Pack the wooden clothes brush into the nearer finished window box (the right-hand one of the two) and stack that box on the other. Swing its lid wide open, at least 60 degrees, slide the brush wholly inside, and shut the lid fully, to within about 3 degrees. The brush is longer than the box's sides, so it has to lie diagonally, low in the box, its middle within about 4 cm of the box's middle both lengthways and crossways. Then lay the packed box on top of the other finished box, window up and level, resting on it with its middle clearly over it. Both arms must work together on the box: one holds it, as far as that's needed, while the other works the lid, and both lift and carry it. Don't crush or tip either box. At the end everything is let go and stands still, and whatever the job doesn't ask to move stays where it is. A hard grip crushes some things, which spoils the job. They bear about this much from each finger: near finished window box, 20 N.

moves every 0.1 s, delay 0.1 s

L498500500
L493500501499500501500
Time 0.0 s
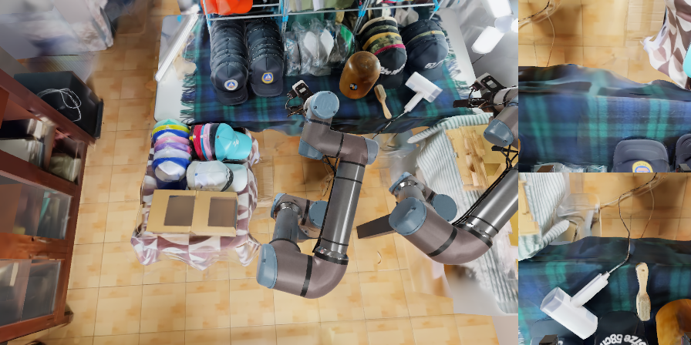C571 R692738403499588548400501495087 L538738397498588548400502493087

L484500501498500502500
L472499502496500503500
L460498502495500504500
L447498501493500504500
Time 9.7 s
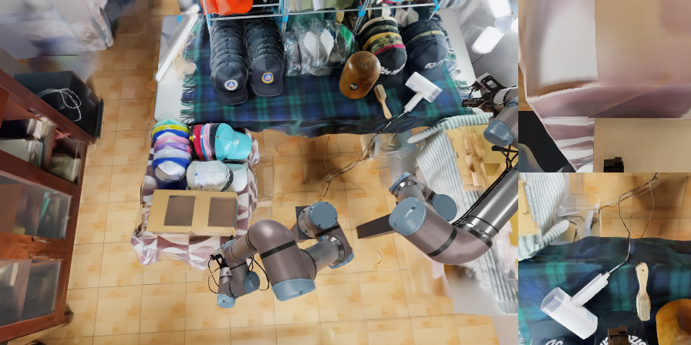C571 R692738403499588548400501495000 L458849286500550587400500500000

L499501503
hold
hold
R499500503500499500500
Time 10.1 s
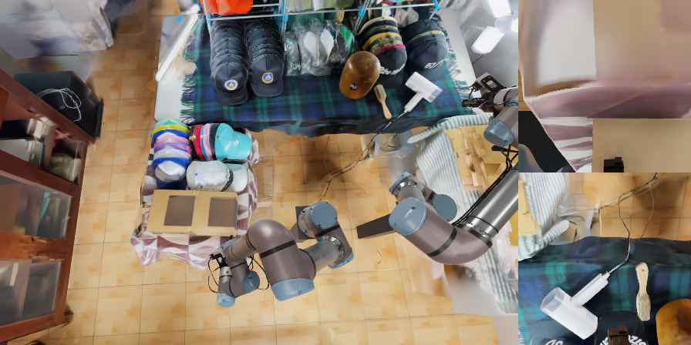C571 R692738403499588548400501495000 L458850287500550587400500500000

R495498511501496500500
R488497524502491501500
R478495540503485502500
R465494557504478503500
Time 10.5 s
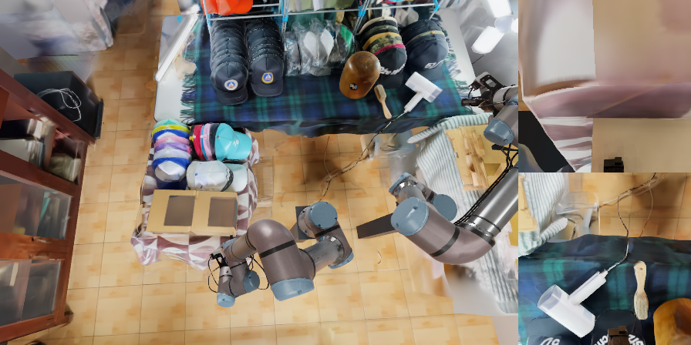C571 R691738405497587548400501492000 L458850287500550587400500500000

R449495574505472504500
R429499588506465505500
R407505599507460506500
R421506579505468505500
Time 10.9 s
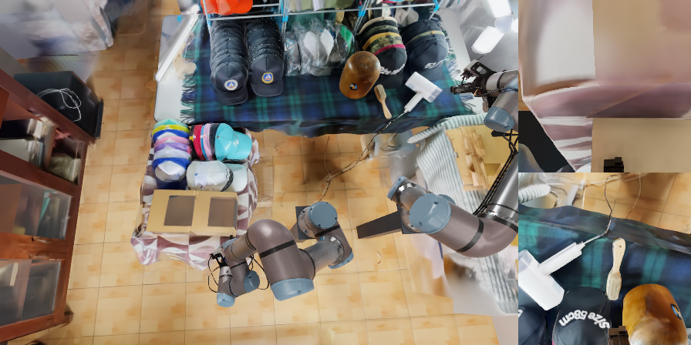C571 R680737422484585550404499471000 L458850287500550587400500500000

R400513581506464506500
R375522581506461507500
R395520564505468505500
R364531564505463507500
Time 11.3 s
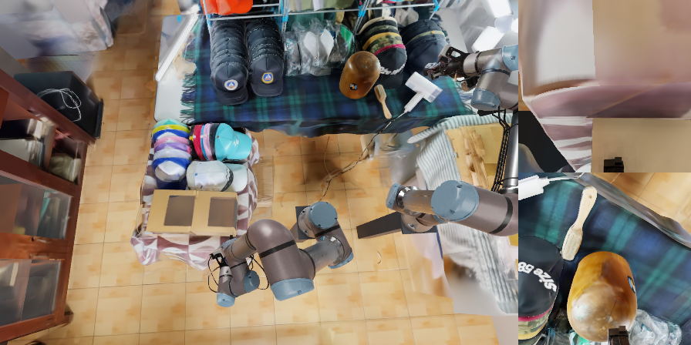C571 R657739442465582546418496443000 L458850287500550587400500500000

R395525544504472505500
R360538542504466507500
R391531529503474505500
R351546524504466507500
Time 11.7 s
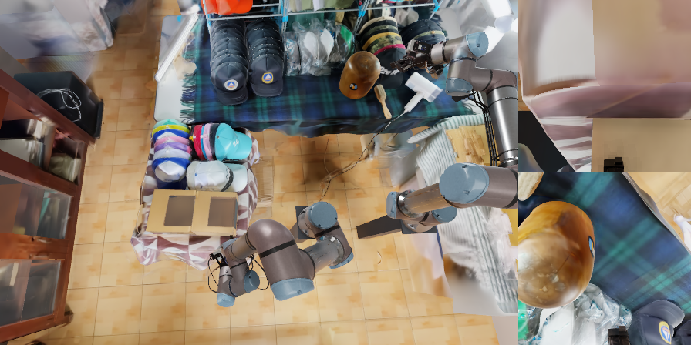C571 R628746455450578537436495423000 L458850287500550587400500500000

R383537514503474506500
R342555503504466508500
R376544498503474506500
R336563480503466508500
